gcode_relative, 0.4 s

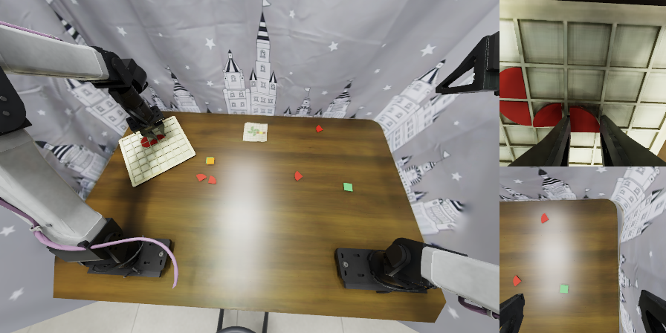R 277 -359 299, 46 0 -89, -2 -100 -1, 90. L 372 350 23, -1 0 -100, 62 -78 0, 23. Camera 30 -3 480, 45 4 -89, 5 -100 -2

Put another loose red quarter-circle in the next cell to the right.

T2 G91 G1 X-0.2 Y-0.1 Z0.2 A0.0 B-0.2 C0.0 S12.7
